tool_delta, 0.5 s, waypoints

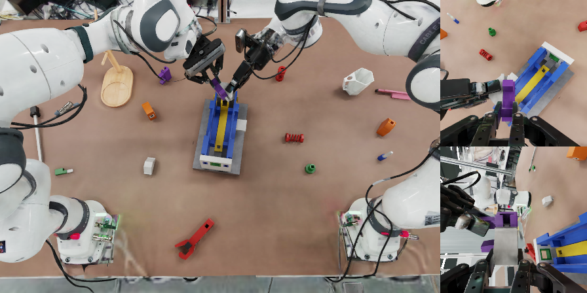R 31 746 469, -64 27 -72, 7 95 29, 32. L -22 709 479, 39 90 -18, -80 24 -55, 17. Camera 1039, 0 94 34, 100 0 0

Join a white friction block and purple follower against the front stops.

R514500497501499503468 L503500501500500501483
